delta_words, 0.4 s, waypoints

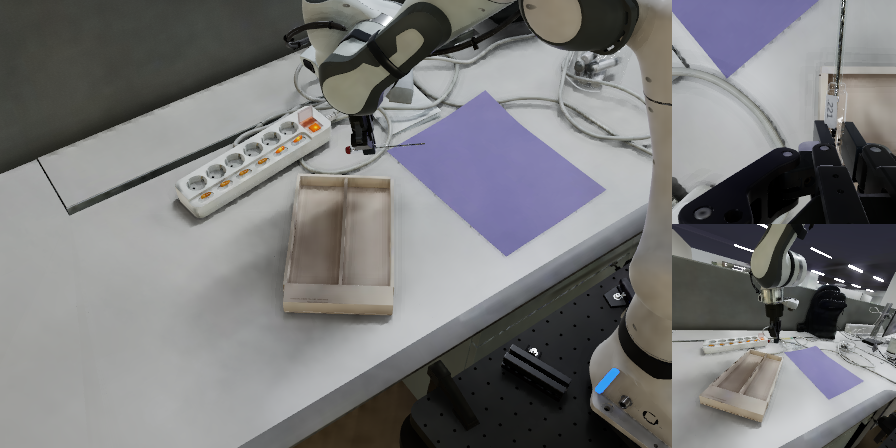R 55 1002 1010, 20 98 5, -5 6 -100, 13. Camera 1115, 0 77 64, 100 0 0

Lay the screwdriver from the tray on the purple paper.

R right 52 up 3 away 16 tipaway 2 cw 30 tipleft 5 close 13
